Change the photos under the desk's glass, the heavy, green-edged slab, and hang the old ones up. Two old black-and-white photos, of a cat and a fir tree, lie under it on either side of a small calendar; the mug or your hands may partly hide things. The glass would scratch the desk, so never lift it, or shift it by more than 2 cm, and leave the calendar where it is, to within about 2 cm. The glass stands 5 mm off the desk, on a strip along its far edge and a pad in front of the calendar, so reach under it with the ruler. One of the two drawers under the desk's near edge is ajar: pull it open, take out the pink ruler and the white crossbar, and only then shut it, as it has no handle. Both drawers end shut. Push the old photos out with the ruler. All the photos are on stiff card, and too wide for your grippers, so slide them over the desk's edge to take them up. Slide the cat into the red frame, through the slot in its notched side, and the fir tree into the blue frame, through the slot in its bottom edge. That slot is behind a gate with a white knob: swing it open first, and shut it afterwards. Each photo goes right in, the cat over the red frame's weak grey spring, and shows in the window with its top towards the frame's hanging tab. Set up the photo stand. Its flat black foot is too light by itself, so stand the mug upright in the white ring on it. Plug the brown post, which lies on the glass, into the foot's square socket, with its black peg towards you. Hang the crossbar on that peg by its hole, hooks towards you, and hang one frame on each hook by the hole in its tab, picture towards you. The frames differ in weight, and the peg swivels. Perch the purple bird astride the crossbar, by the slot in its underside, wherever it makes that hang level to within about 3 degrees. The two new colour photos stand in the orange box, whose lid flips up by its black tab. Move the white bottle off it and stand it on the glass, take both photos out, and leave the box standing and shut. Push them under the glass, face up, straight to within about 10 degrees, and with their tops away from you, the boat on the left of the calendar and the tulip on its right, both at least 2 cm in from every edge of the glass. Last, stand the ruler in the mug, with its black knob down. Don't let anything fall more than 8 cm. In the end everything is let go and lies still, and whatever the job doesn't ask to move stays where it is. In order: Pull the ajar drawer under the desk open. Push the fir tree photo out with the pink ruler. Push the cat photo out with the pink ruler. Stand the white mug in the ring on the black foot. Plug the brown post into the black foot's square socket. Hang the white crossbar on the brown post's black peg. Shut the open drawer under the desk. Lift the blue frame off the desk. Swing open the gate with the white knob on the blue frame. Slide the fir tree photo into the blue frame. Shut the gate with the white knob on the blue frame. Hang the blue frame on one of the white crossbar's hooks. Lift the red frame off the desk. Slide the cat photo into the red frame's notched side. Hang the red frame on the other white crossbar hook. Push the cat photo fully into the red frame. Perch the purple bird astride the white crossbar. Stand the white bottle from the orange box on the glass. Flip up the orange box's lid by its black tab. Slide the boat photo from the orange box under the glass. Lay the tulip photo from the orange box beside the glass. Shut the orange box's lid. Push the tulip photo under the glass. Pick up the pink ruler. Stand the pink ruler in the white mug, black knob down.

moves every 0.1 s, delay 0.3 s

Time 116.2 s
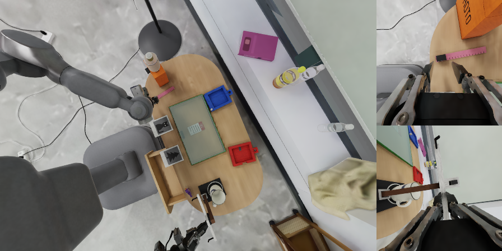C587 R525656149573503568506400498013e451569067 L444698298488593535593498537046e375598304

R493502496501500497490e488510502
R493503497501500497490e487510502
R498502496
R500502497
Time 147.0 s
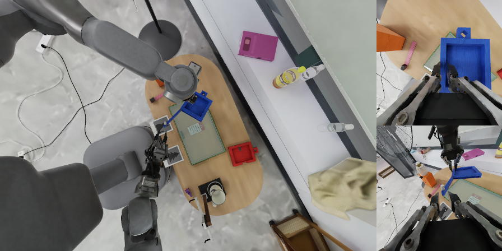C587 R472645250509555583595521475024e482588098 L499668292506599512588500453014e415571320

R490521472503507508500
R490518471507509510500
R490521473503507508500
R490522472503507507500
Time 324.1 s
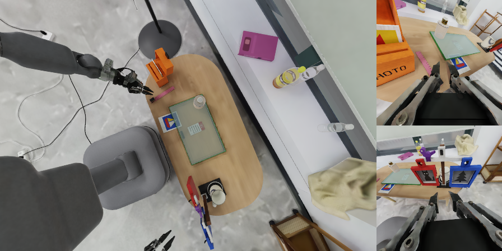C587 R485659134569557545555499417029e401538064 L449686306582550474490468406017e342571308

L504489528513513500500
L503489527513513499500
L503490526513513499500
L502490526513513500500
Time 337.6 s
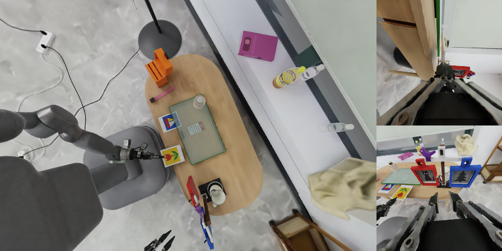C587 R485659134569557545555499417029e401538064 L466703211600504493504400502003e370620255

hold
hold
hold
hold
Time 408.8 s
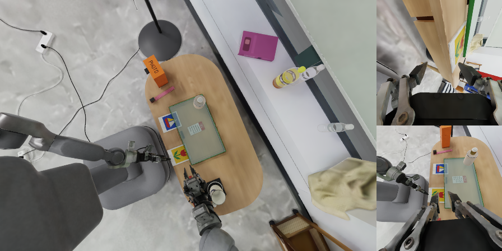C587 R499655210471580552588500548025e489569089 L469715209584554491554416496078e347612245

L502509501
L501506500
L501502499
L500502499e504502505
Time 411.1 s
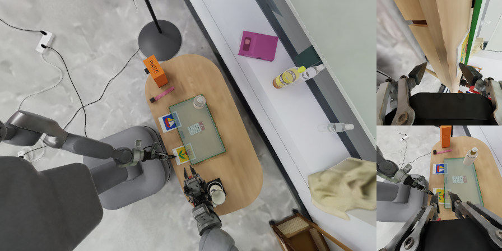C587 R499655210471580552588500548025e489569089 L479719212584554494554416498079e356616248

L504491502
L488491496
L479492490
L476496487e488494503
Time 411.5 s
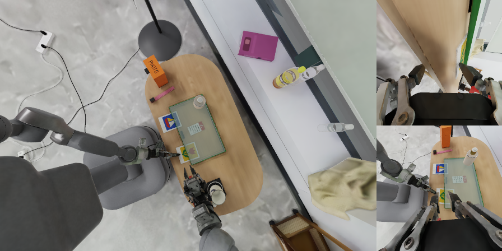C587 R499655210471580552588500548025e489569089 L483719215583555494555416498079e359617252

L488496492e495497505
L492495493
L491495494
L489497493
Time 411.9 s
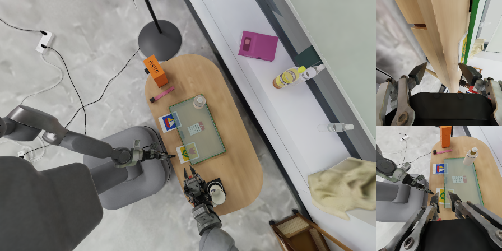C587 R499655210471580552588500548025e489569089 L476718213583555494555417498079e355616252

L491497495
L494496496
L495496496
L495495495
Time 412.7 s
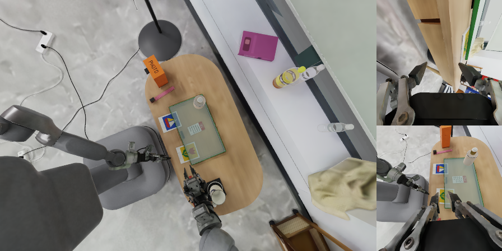C587 R499655210471580552588500548025e489569089 L469717209583555494555417498079e351614252

L504495500
L504496500
L504496499
L504496499
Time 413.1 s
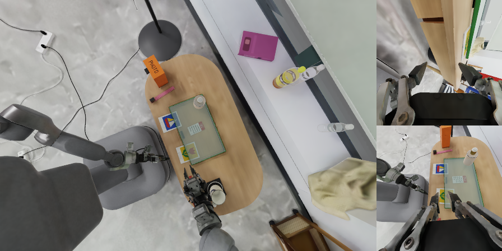C587 R499655210471580552588500548025e489569089 L467717209583555494555417498079e351614253

L503496499
L503496499
L503496499
L503497499
L502498500
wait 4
L492493500502503499468
L483486500504506498468
L483486507507510498476
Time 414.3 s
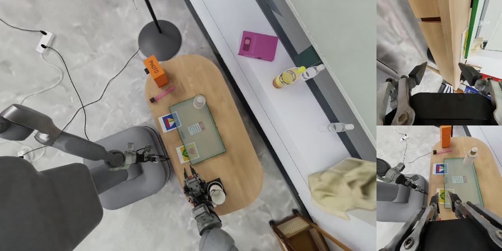C587 R499655210471580552588500548025e489569089 L468716209584555494555416498079e351613254

L490486512509514497492
L496485519511515496500
L497485519511515496500e497487532
L496484516510515496500e497486531
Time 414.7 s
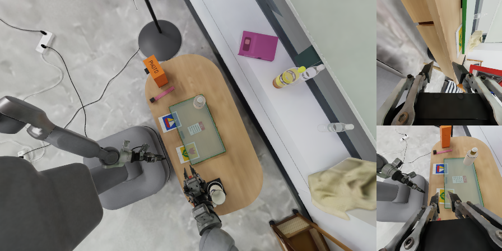C587 R499655210471580552588500548025e489569089 L463712211584553489551415485048e347610261

L496485519510515496500
L496486519510515496500
L496485517510515496500
L496485516510515496500
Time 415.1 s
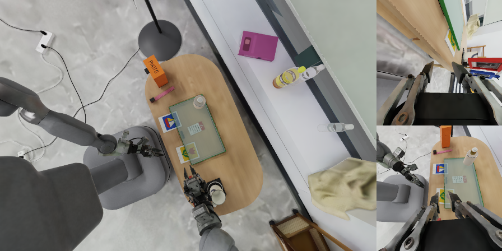C587 R499655210471580552588500548025e489569089 L461706218583551478540417460047e346605275

L496485518510515496500
L496486518510515496500
L496486518510515496500
L495487519510515496500
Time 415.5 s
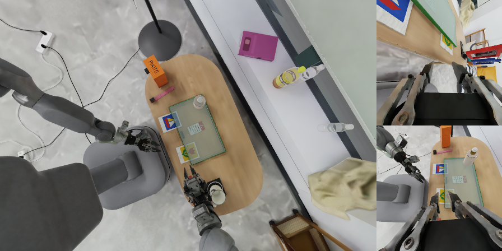C587 R499655210471580552588500548025e489569089 L458700226580550468524423441047e347597289

L495488522511516496500
L494491526511515496500
L495492528510515496500e502480518
L492497531511515497500e502481515
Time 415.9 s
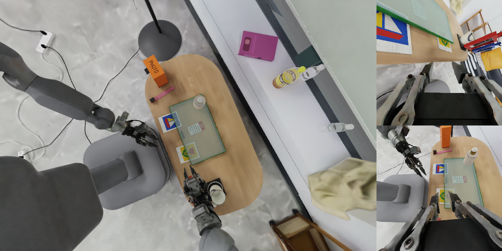C587 R499655210471580552588500548025e489569089 L456695234574552458505433426047e349589300

L494499538511514496500
L496501525507508498500
L497504526507507499500
L493503528507511498500
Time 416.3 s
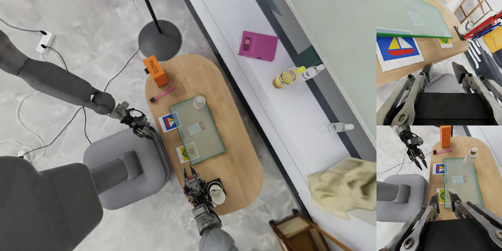C587 R499655210471580552588500548025e489569089 L453692244567555450483445418047e351581308

L495504532507509498500
L495505533508508498500
L493505533509511497500
L494505532507509498500
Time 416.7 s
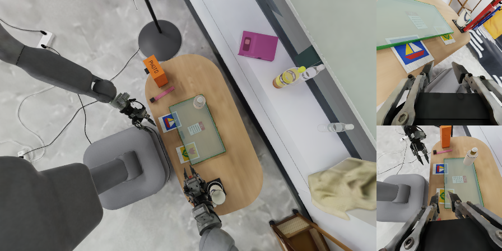C587 R499655210471580552588500548025e489569089 L450693255561558446470454416047e353576312

L494505532507509498500
L493505535509511497500
L494505533508508498500
L494504531507508498500
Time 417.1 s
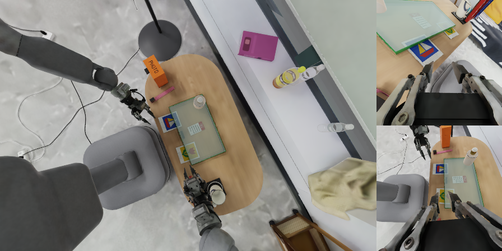C587 R499655210471580552588500548025e489569089 L447694266555561443456464418047e355573315

L493504533508511497500
L495505533508508498500e501500501
L494505533508508498500e501501500
L493504534508511497500
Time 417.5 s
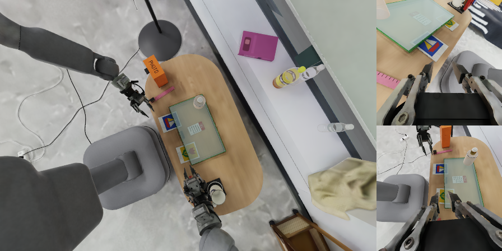C587 R499655210471580552588500548025e489569089 L444695277549565442442475422047e356571316

L495504530506508498500
L498503529506507498500
L495504526507509497500
L497503526506507497500
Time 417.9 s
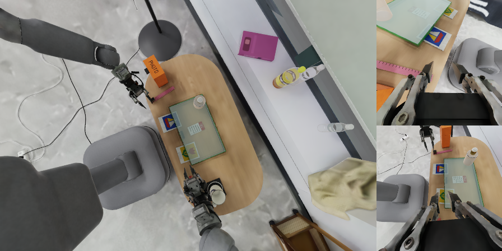C587 R499655210471580552588500548025e489569089 L441697290543570443431485430047e357570317

L496503519504505499500
L497503515504504499500
L498502512503504499500
L498502511502503499500
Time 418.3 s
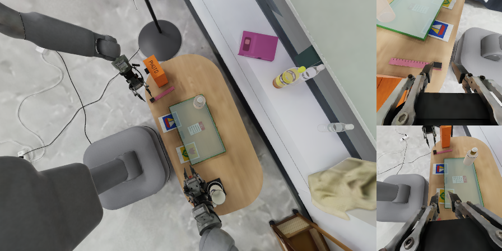C587 R499655210471580552588500548025e489569089 L439697300539574444422493437047e359571318

L499502510502502499500
L498502508502502500500
L499502507502502500500
L499502507502503499500
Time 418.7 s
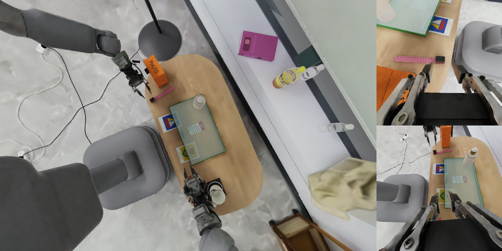C587 R499655210471580552588500548025e489569089 L438698304537575445419497441047e360571318

L498502506
L499502503
hold
hold
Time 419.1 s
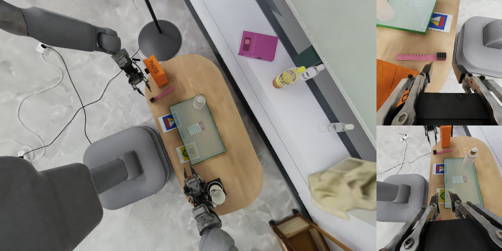C587 R499655210471580552588500548025e489569089 L437698307535577446417499445047e361571318

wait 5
L504507494
L507512489
L506510490
L504508495
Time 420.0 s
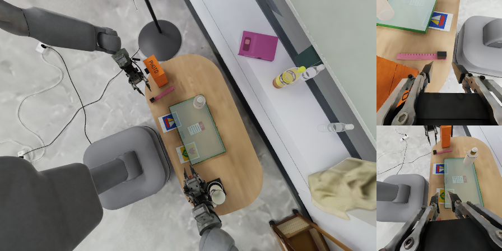C587 R499655210471580552588500548025e489569089 L437699308535577446417499445047e361572318

L504509497
L504509493
L503506496
L502505498
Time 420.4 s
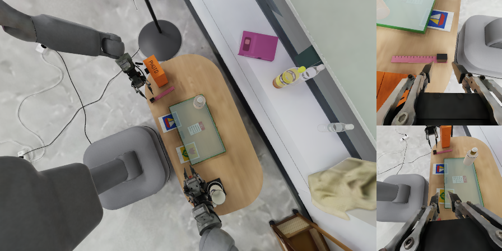C587 R499655210471580552588500548025e489569089 L440703304535577446417499445047e363575317

L502505498
L502506497
L503506497
L503506497
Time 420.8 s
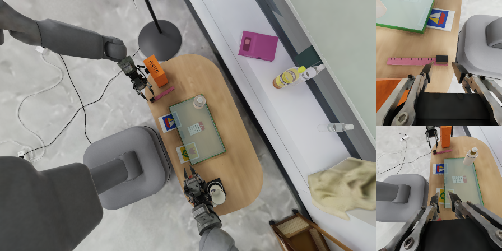C587 R499655210471580552588500548025e489569089 L441706302535576446417499445047e364578316

L502504498
hold
hold
hold
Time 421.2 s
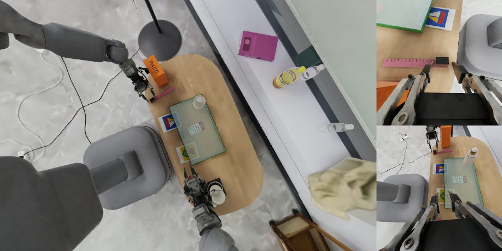C587 R499655210471580552588500548025e489569089 L442708300535576446417499445047e365579315

hold
L500500501501500500460
L500500500501500500460
L500499499500501500464
L499499500500501500471
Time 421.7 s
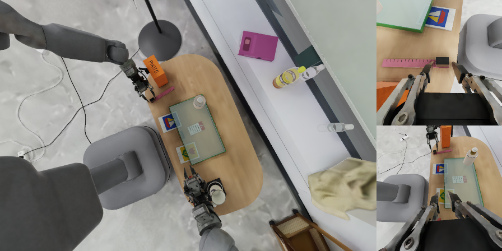C587 R499655210471580552588500548025e489569089 L442708300535577446417499445042e365580315

L499499500500500500471
L500499500500500500471
hold
hold
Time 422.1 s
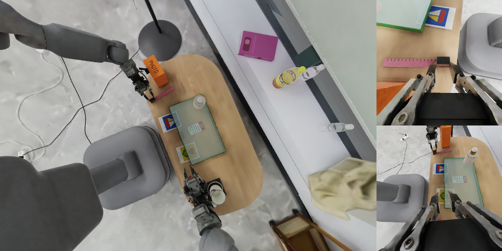C587 R499655210471580552588500548025e489569089 L442708300535577447416500445030e364579315

L498485497
L497472494
L492479482499502500490
L488492467499504500490
L484499463499504500490
L484499464499504500490
L483500465499503501490
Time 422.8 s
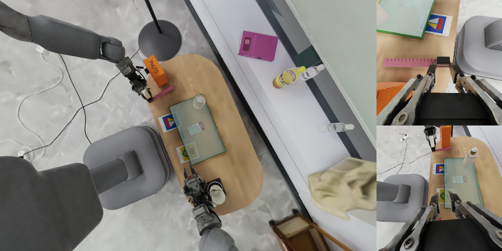C587 R499655210471580552588500548025e489569089 L440701297534577447416500446030e361573318

L485500465498503501490
L484500466499503500490
L484501466499503500490
L483500465499504501490
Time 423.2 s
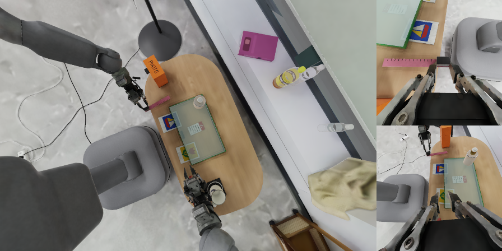C587 R499655210471580552588500548025e489569089 L435702283531577445414499450030e358570317

L484500466499503501490
L485499464499503500490
L483500466499503500490e492503495
L484500466498503501490e492504494
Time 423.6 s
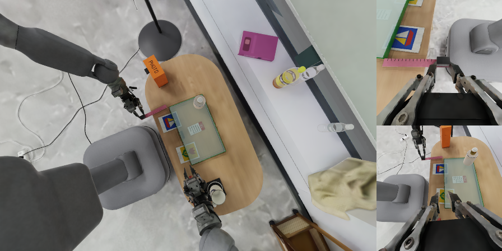C587 R499655210471580552588500548025e489569089 L429703271528577443412498453030e356570317

L487500468499503500490
L491499471
L491499476498502500490
L492499480
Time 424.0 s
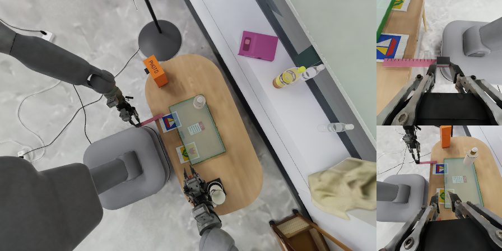C587 R499655210471580552588500548025e489569089 L423703258525577442410497457030e353571315

L493499484
L494499485499501501490
L495499487
L497499490
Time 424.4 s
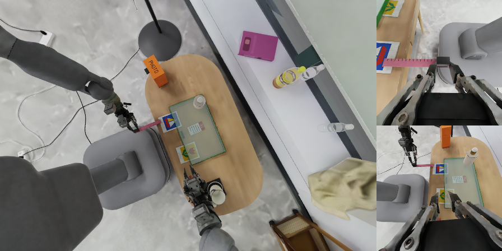C587 R499655210471580552588500548025e489569089 L420704250524577441409498459030e353572314

L497500490
L496500490500501500490
L496499490
L497499492
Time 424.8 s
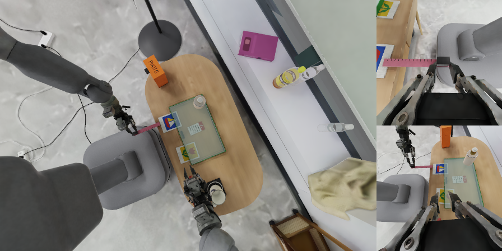C587 R499655210471580552588500548025e489569089 L418704247523577440408497460030e352572314

L498499494
L499499496
L500499497
L500499497
